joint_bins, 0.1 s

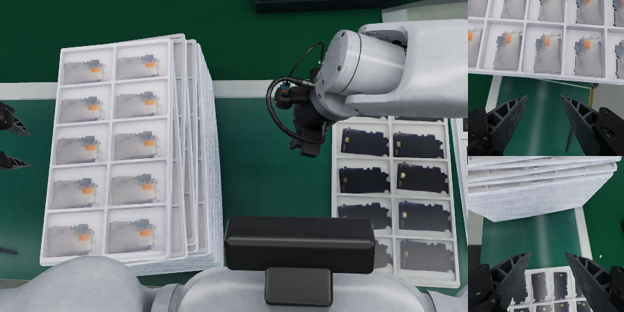R joints 17 -53 -31 -115 80 42 10, 347 7 186, 10 37 -93, 99 -12 6, 54. L joints 19 6 -9 -87 -19 -3 -80, 302 475 201, 6 -29 -96, -99 -15 -2, 55. Camera -16 1 1002, 36 12 -93, 4 -99 -11

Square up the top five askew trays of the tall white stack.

128 123 128 132 127 128 130 165 128 127 128 128 130 128 128 166
